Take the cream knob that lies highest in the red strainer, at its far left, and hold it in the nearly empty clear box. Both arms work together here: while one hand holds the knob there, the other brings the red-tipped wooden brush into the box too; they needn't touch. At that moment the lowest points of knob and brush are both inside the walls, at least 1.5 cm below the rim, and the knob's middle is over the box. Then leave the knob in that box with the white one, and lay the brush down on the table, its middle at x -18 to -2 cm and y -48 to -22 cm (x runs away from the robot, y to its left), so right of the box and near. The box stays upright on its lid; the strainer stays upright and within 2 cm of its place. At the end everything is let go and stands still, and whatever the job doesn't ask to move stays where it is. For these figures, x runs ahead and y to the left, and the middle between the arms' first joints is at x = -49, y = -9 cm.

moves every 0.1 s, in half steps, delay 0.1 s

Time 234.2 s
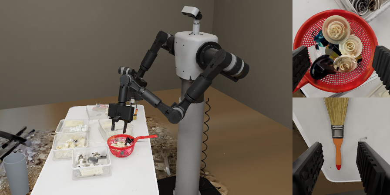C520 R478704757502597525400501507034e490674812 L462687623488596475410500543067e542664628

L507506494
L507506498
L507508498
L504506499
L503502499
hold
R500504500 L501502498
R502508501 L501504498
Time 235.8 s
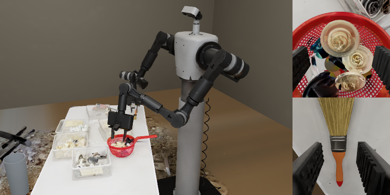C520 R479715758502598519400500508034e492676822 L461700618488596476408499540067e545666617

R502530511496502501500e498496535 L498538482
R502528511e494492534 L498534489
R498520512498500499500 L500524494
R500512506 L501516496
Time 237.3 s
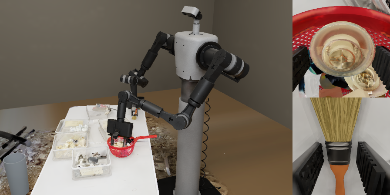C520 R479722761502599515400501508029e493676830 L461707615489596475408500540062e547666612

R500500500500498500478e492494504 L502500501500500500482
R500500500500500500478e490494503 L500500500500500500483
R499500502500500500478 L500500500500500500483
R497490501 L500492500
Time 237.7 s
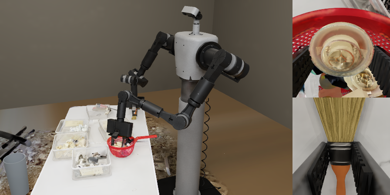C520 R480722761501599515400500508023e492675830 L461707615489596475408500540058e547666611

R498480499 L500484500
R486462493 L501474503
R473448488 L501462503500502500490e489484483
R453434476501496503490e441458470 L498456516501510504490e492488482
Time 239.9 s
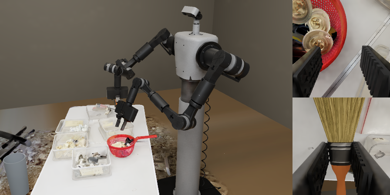C520 R449695740493597524402498480023e467651803 L461692644464591481431487571041e548668614

L500500489499514496523
L497500478496528492509
L496498471495540492500
L494498457493550489500e503486450
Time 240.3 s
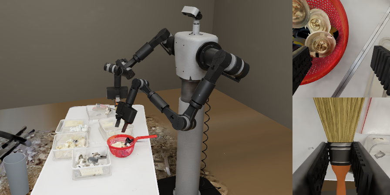C520 R449695740493597524402498480023e467651803 L462693642466593487447493584064e548666608

L496498454492560486500e500480447
L495498449493564485500
L495498445491570484500
L493498442489572483500
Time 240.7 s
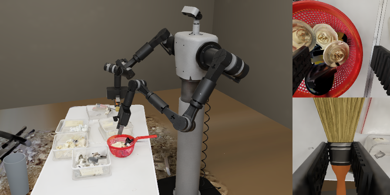C520 R449695740493597524402498480023e467651803 L461693635472596497489500599064e547661597

L493498442489574483500
L492498446489574483500e481448459
L493502450489572483500e477454475
L493504466493566485500
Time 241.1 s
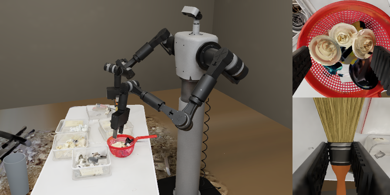C520 R449695740493597524402498480023e467651803 L460694624485599502546505589064e543650585

L496504471493560485500
L496504482492552486500
L497502490493544489500e479484516
L497502497496530494500e489500519
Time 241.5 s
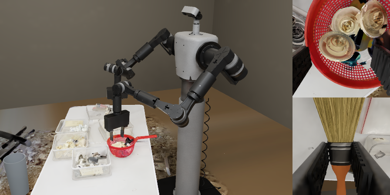C520 R449695740493597524402498480023e467651803 L460695619497600500580502560064e539642584

L498504506499518496500
L499502502499510497500
hold
hold
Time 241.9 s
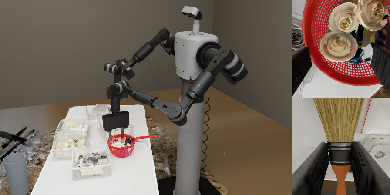C520 R449695740493597524402498480023e467651803 L460696618500600499586501550064e537641586

hold
L502502501
L502502501502504501500
L502504501
L502506501500502500500e503514510
L501506503500504500500e503516514
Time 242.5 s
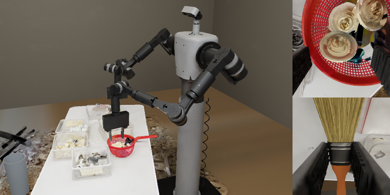C520 R449695740493597524402498480023e467651803 L460696618499600499587501549064e537642586

L502506505
L503506503500504500500
L502506501500506500500
L502506501
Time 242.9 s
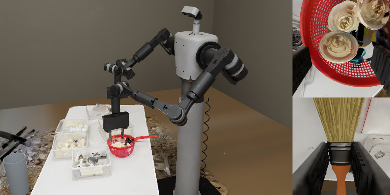C520 R449695740493597524402498480023e467651803 L460697618500600499588501547064e538643587

L501504503502504501500
L501504503e503512510
L502506501e502514511
L503508503
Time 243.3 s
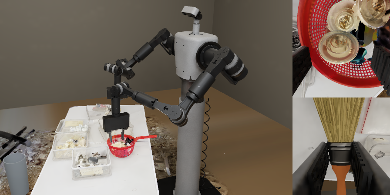C520 R449695740493597524402498480023e467651803 L460698618499600499589501545064e538644588

L501506503500502500500
L500506500
L502506501500504500500
L502506501
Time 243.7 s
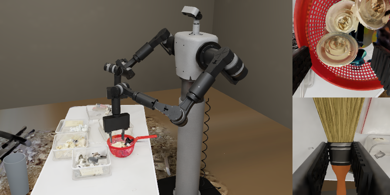C520 R449695740493597524402498480023e467651803 L460698619499600499590501544064e538645588

L502504501
L502504501
L499506502
L500506500
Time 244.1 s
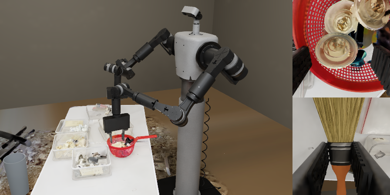C520 R449695740493597524402498480023e467651803 L460699619499600499590501543064e539646588

L502506501
L502506501
L502506501
L500504500e503510510
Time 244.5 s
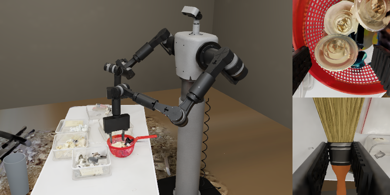C520 R449695740493597524402498480023e467651803 L460700619499600500590501543064e539646589

L502504501e503510510
L502506505
L503506503
L503504503
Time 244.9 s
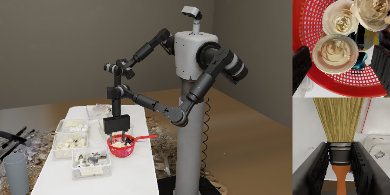C520 R449695740493597524402498480023e467651803 L461701619499600499590501543064e539648590

L504502501
L504500501
L506502502
L506502502
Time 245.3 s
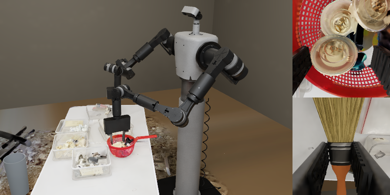C520 R449695740493597524402498480023e467651803 L461702619499600499590501543064e540648590

L505502504
L503500503
L504500501
hold
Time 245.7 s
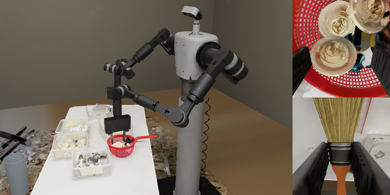C520 R449695740493597524402498480023e467651803 L462701620499600499590501543064e540649590

hold
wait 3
L500502500500504500500
L498504499500506500500
hold
